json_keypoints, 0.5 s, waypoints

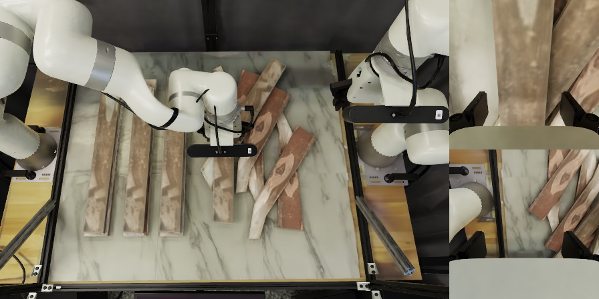R 2 -360 299, 0 0 -100, 1 100 0, 88. L 27 -55 53, 1 -3 -100, 0 -100 3, 88. Camera -343 -59 954, 34 0 -94, -1 -100 -1
{"right": {"points": [1.8, -360.2, 419.5, 1.2, -413.8, 299.2, 2.4, -305.5, 299.8]}, "left": {"points": [26.1, -51.6, 173.3, 26.9, -109.2, 55.0, 27.3, -1.4, 51.7]}}

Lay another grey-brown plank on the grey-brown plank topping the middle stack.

{"right": {"points": [1.8, -360.2, 419.5, 1.1, -413.8, 299.3, 2.4, -305.4, 299.8]}, "left": {"points": [25.9, -50.2, 166.8, 26.5, -89.3, 47.9, 27.3, -18.0, 45.9]}}
